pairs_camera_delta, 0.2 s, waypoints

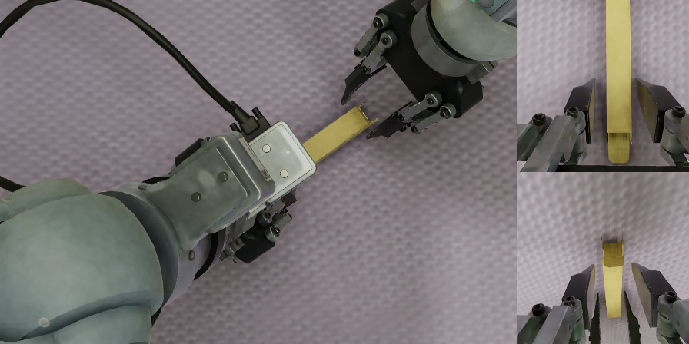R 83 -46 678, -34 33 88, 58 81 -8, 33. L 15 2 695, 38 -19 91, 58 81 -7, 32. Camera 706, 0 -9 -100

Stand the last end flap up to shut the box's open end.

R: position x=-23 y=+16 z=+8 rotation rx=-0.1 ry=-0.3 rz=-0.3 grip=+1 | L: position x=-8 y=+7 z=-11 rotation rx=+0.0 ry=+0.4 rz=+0.0 grip=+1
